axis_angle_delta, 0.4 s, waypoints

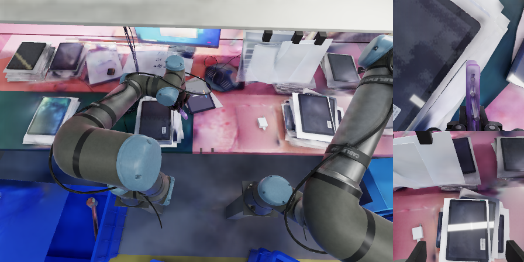R 358 -571 1284, 50 -1 -86, -2 -100 0, 88. L 398 119 915, 0 0 -100, 68 -73 0, 15. Camera -178 13 1790, 46 1 -89, 6 -100 2

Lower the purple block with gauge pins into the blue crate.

left position: -2.3 17.3 0.1; rotation: 0.00 -0.02 -1.00 8.5; gripper: 0.0
